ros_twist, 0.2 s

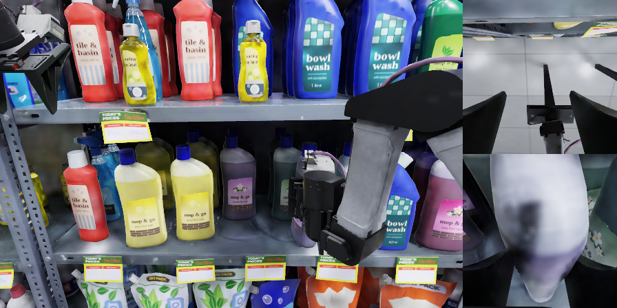R 431 -163 -259, 99 -13 -7, -13 -99 0, 58. L 270 378 24, 48 2 -88, 0 -100 -2, 87. Camera -143 5 76, 94 5 -33, 4 -100 -2

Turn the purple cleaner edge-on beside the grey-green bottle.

right_twist: {linear: {x: -0.005, y: 0.003, z: -0.001}, angular: {x: 0.01, y: -0.01, z: 0.01}}
right_gripper: {position: 0.018}
left_twist: {linear: {x: 0.000, y: 0.000, z: 0.000}, angular: {x: 0.00, y: 0.00, z: 0.00}}
left_gripper: {position: 0.087}
